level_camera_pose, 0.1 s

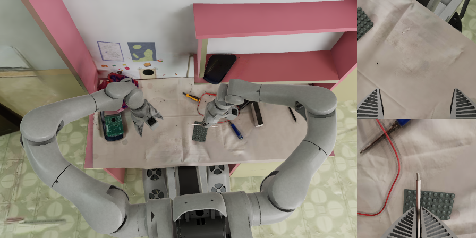R 105 1205 499, -23 97 3, -11 0 -99, 5. L -154 1148 468, 10 99 1, -76 9 -64, 119. Camera 1258, -2 92 40, 100 2 0
R526801375477597503489500401005 L461787367510599501424509436119

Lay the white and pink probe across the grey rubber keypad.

R525802373478598501495500400000
